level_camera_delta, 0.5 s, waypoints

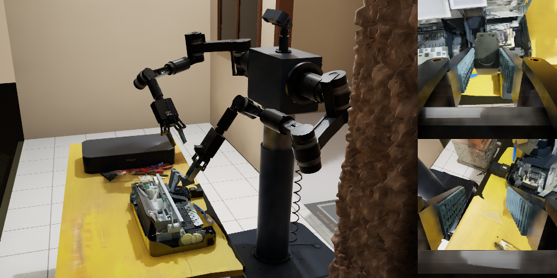R -132 691 1851, 41 77 -49, -77 0 -64, 49. L -72 753 1640, -54 83 -12, -22 0 98, 30. Camera 873, 0 34 94, 100 0 0

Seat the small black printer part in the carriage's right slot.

R500499500500500500501 L500502494500496500495
